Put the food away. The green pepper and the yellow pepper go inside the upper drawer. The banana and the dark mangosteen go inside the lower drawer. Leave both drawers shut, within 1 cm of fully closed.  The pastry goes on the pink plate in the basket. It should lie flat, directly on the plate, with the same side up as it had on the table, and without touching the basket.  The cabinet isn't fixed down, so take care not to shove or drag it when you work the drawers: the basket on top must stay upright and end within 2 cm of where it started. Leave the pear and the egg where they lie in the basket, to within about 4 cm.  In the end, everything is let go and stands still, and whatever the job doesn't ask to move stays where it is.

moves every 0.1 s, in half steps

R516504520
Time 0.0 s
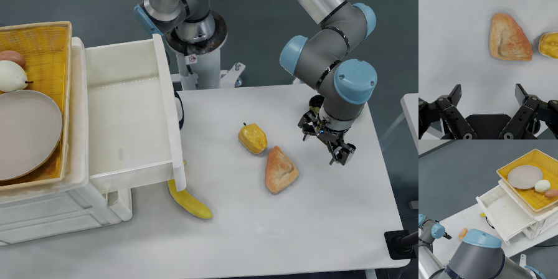C563 R567716353501600498564498423088

R531508540
R562518583502496501500
R589522617
R612528648502494501500
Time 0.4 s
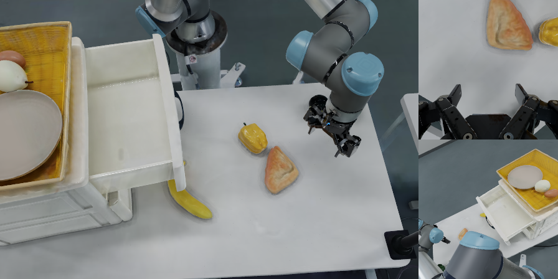C563 R573718362500600499565499424088

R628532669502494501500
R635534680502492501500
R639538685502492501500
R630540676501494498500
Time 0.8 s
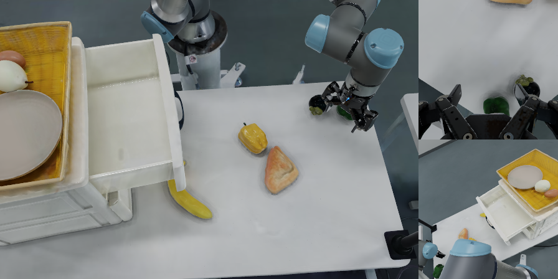C563 R589723383500600500567500426088

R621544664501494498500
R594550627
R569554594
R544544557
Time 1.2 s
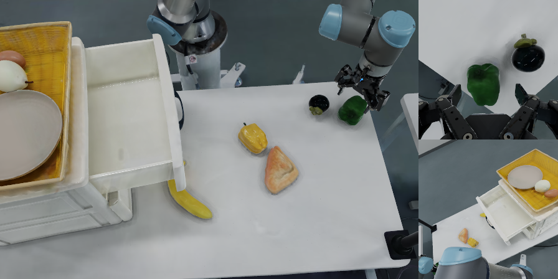C563 R601729399501600500568499427088

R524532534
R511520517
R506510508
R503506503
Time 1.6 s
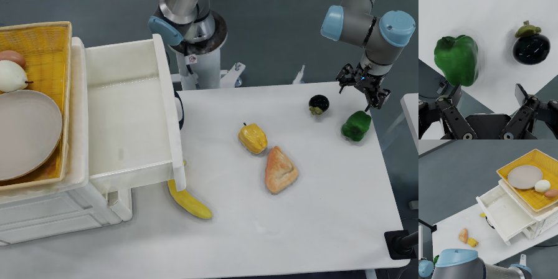C563 R603731402501600500569499427088

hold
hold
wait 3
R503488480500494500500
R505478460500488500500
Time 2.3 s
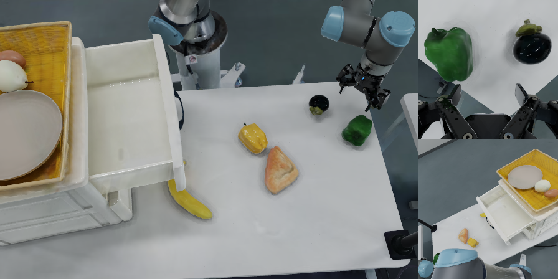C563 R603732402501600500568499427088

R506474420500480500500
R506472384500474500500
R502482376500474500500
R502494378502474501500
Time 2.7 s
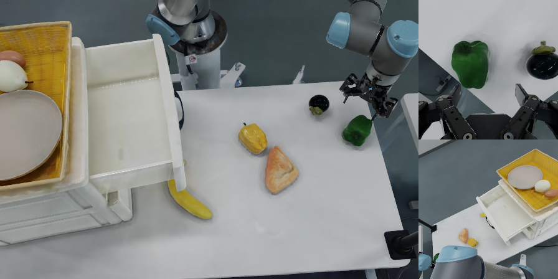C563 R604729392501600500574499433088

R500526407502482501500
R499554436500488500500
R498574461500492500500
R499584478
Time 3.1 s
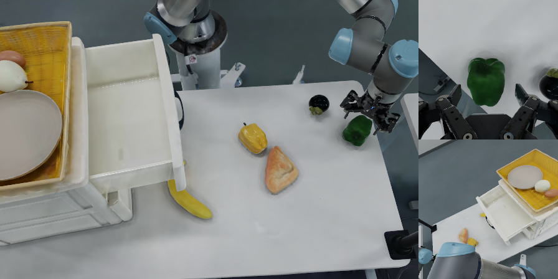C563 R604733382500600500579500439088

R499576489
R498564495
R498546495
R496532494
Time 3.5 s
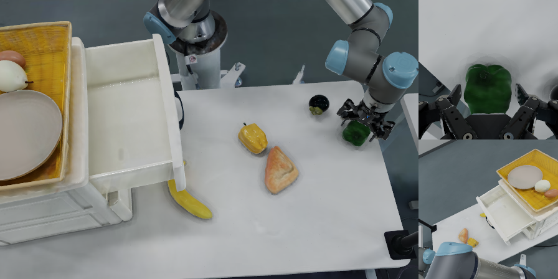C563 R605742381501600500580500440088

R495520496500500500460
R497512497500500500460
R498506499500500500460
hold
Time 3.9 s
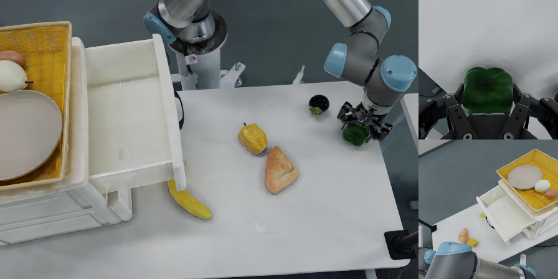C563 R604744380501600500580500440072

R500502500499500502460
R499502502499500502460
R499488502499500502460
R499474502500500500460
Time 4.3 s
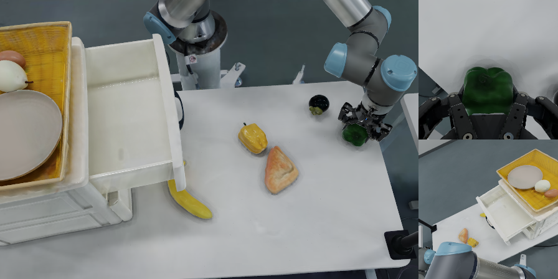C563 R604744380500600500580500440068

R499442502
R500414500
R503404499
R503408499
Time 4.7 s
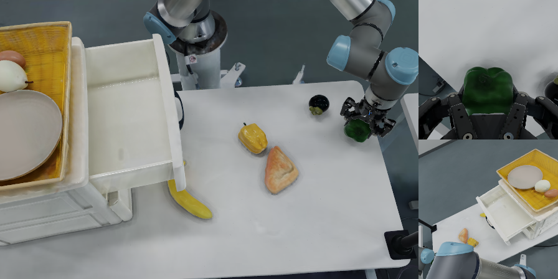C563 R604736381500600500580500440068

R501432498
R501454498
R501472498
R501482498
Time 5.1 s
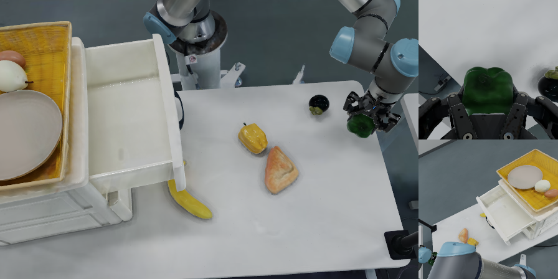C563 R604730381500600500580500440068

R501488498
R501492498
R501494498
hold
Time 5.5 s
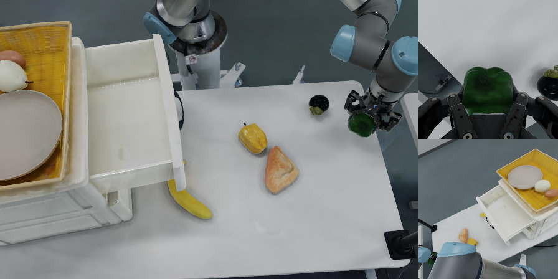C563 R604729380501600500580500440068

hold
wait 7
R483482500
R468462502
R423432501502498501490
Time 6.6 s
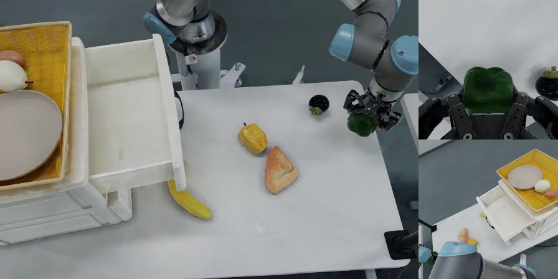C563 R603727380501600500580499440068

R386404501
R348388500503496499490
R322378500503494499490
R305376501503494499490
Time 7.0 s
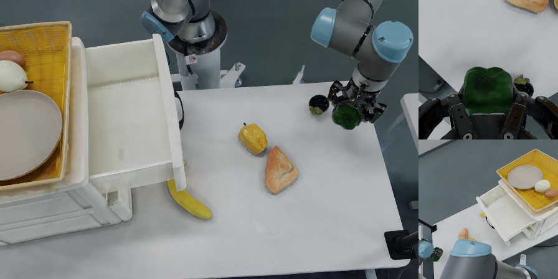C563 R587715380501600501581500441068

R296376502503494499490
R292378502503494497490
R289380504503494497490
R287382505503494497490
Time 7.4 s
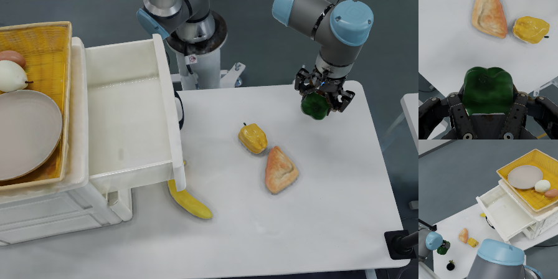C563 R562700380502600502582500443068

R287384505503494497490
R285386504503494499490
R285388504503494499490
R282392505503494499490
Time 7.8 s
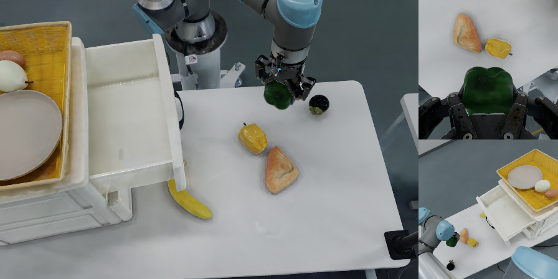C563 R536686380503600503584500445068

R280394507503494499490
R280396507
R278400506503496497490
R275408507
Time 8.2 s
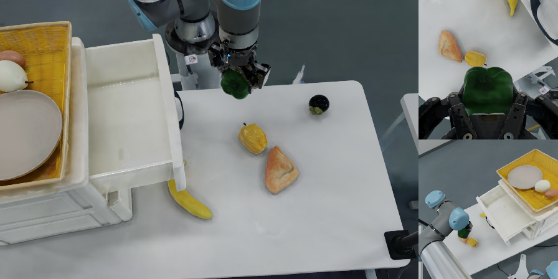C563 R510674380503600505585500447068

R273416509503496497490
R268428509
R266438510
R263460513
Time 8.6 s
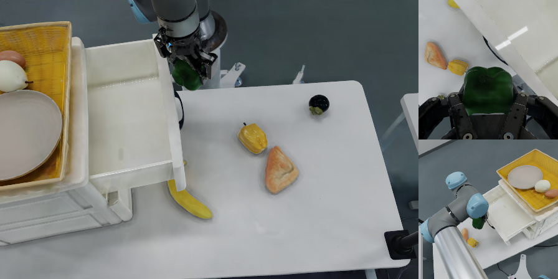C563 R482665380504600506585500448068

R261480517
R278522525497504501490
R292558532495506502490
R342610541494512504490
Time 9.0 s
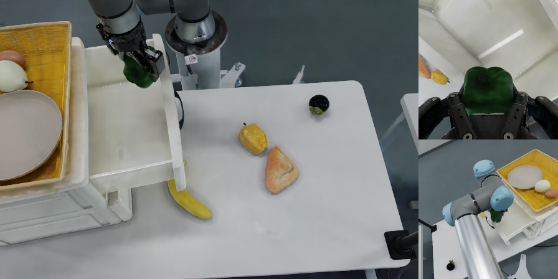C563 R455667383504600505585499447068

R385650551492516506490
R436666552491516508490
R472672550493516508490
R491650539494512506490
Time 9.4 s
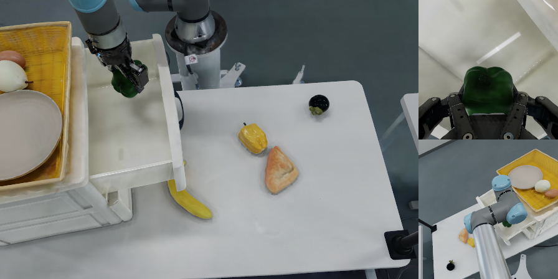C563 R445685388502600502581500442068

R499626527497508503490
R502592518
R501564509
R502540505500502500516
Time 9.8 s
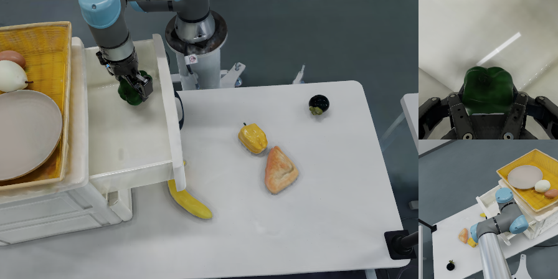C563 R445698391501600500580500440068

R501524503500500500516
R502514501500500500516
R500508500500500500516
R500504500500500500515
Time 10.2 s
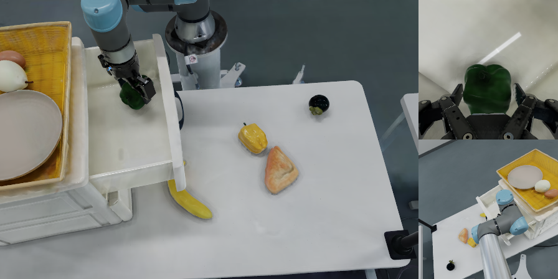C563 R445700391501600500580500440083

hold
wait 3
R500472500
R500444500
R501396492500496500500
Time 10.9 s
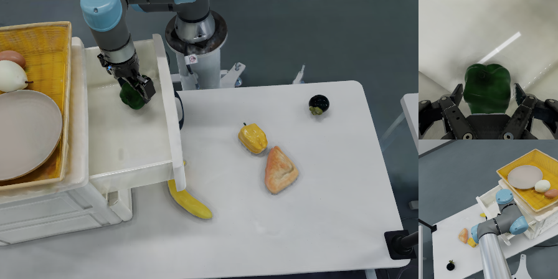C563 R445698391501600501580500440083

R499354485499492497500
R519332475499480497500
R539322467497468497500
R588342467496454499500
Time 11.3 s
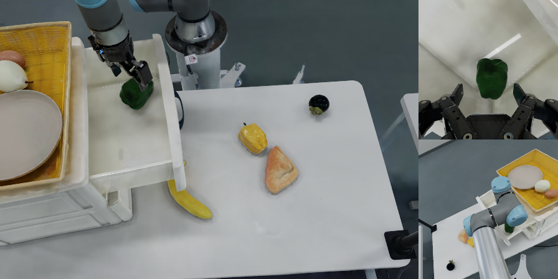C563 R447680388501600500584499445083

R634366468497442503500
R674410473498434506500
R702446479497428508500
R715494483499426508500
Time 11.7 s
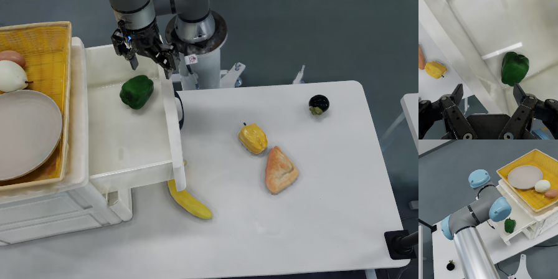C563 R462668384500600500594500465083

R718532486500424506500
R709574488501424504500
R699608486501424504500
R680640486501426503505
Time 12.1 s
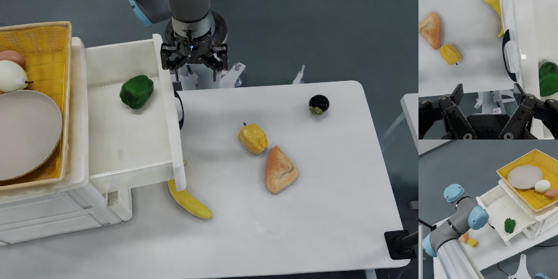C563 R491675382498600499600502500083

R664662485502428501505
R647680485503432499505
R634692485503434499505
R622702485503436497500
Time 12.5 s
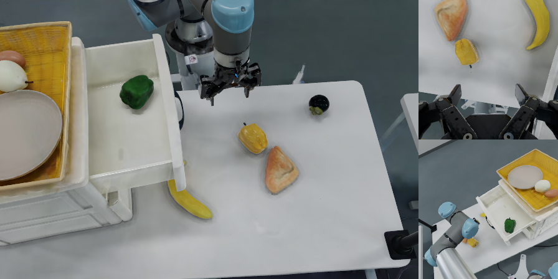C563 R510696380498600500596502529088

R613706486503438497500
R598696487503446497500
R584684489503452497500
R562652492501464498500
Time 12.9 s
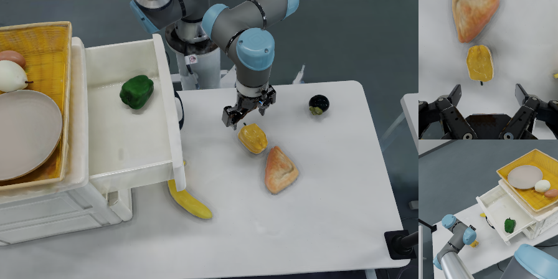C563 R522719378499600501586500550088

R544624494501474498500
R527582496501484498500
R515550499501490498500
R508526501
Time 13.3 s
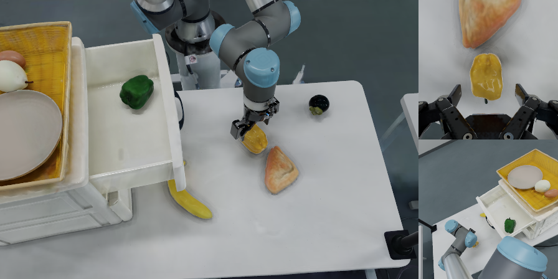C563 R526731378500600501582500558088

R504512499
R502506501
hold
hold
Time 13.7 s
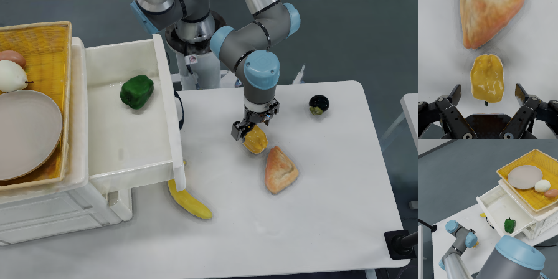C563 R526732378500600501581499558088

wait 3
R502520501500498500500
R503540499500496500500
R503558499
R502568501
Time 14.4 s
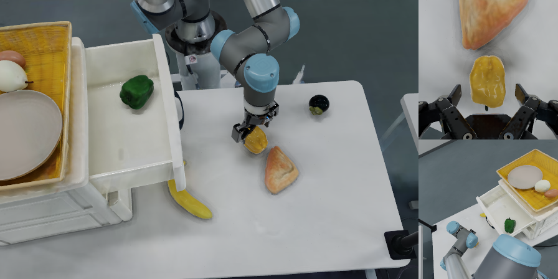C563 R527736378500600501580499559088

R500560500
R500550500
R501536498
R501526496
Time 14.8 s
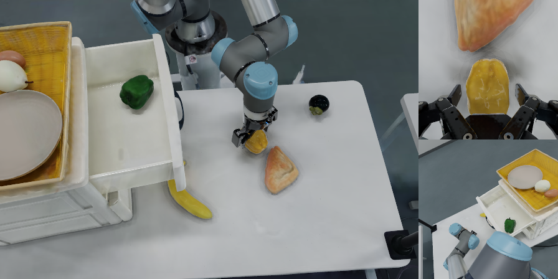C563 R527743378500600501580499560088

R501518498500500500460
R501510498500500500460
R500506500500500500460
hold
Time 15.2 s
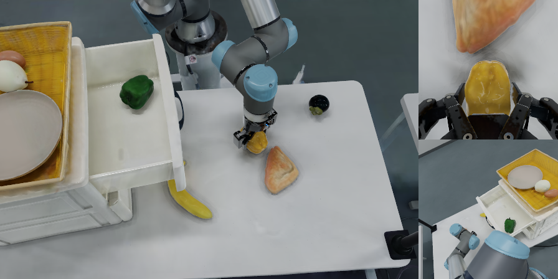C563 R527744377500600501580499560075

R499502502500500500460
R497502503499500502460
R497486503500500500460
R497472503500500500460
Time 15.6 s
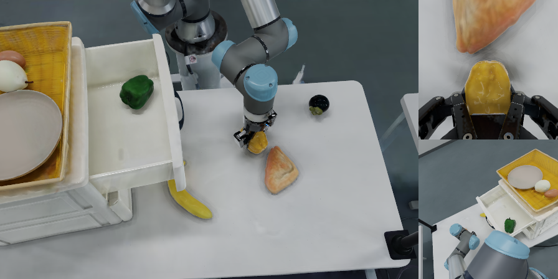C563 R527744378500600501580499560061

R497442503500500500460
R500414500
R501408498
R501412498
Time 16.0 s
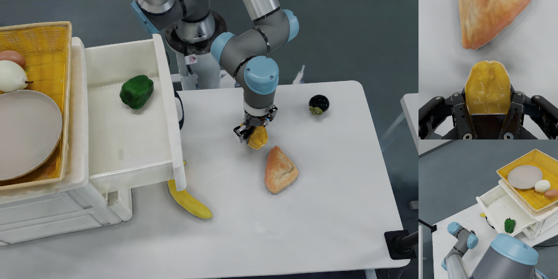C563 R526736378500600501580499560061

R501434498
R501456498
R501474498
R501484498
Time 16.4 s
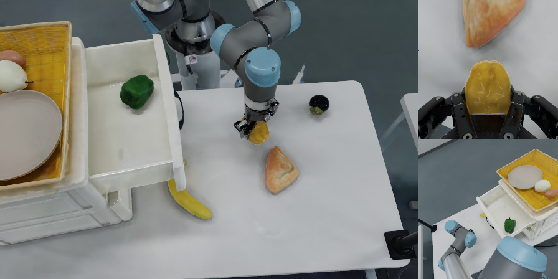C563 R526731378500600501580499560061

R501490498
R501494498
hold
hold
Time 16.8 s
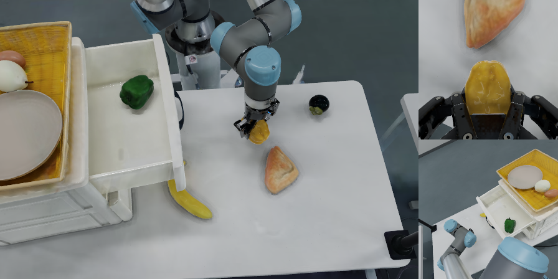C563 R527729378500600501580499560061

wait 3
R494478498
R488454498
R468408495
R448368491501502503490
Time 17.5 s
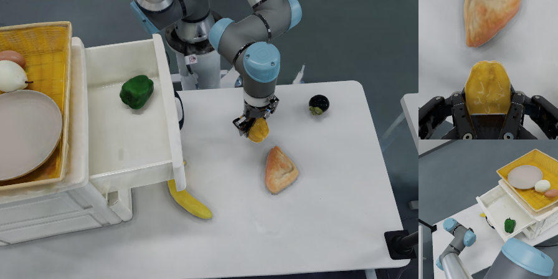C563 R525724377500600501580499560061

R428336488
R412314485
R400304484
R391298484501502503490
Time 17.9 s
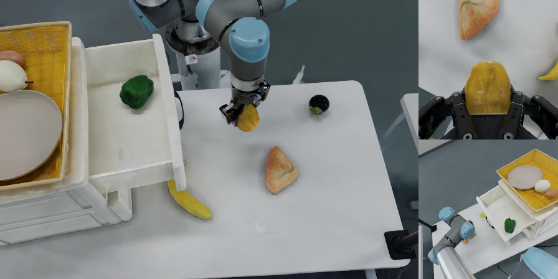C563 R516703375499600501580500559061

R381300482
R375304482
R361314480
R349324478
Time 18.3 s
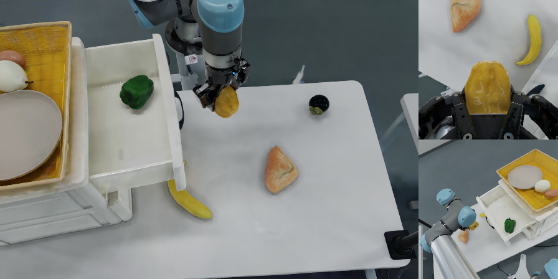C563 R503682373499600501581500559061

R329350475
R313372472
R299418471
R287458469499498497490
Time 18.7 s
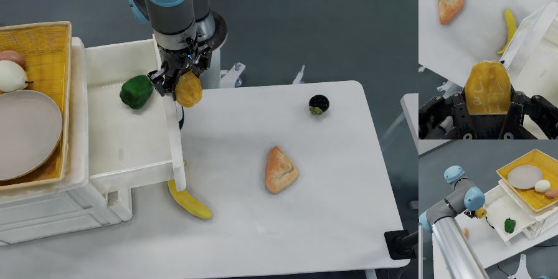C563 R479664369499600501581501559061

R294520471
R305572475499496497490
R340626481
R369666487
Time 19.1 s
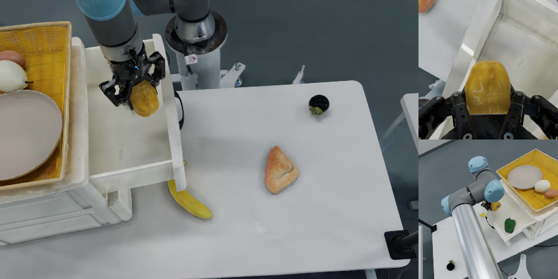C563 R456670365499600500580500560061

R407678493
R437676499
R461650502
R480624504
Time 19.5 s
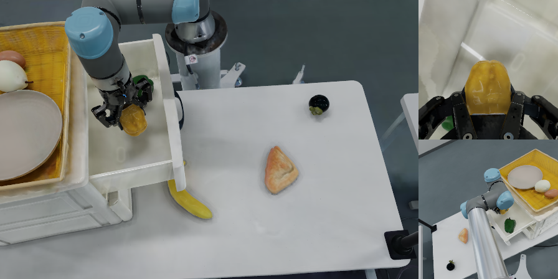C563 R447688364500600500580500560061

R489590502
R495564502
R497542501503500499517
R499526502503500499517
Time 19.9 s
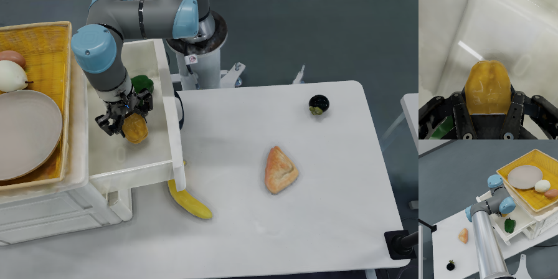C563 R446698364500600500580500560061

R499516502503500499517
R499510502502500501517
R501506503500500500516
R501504503
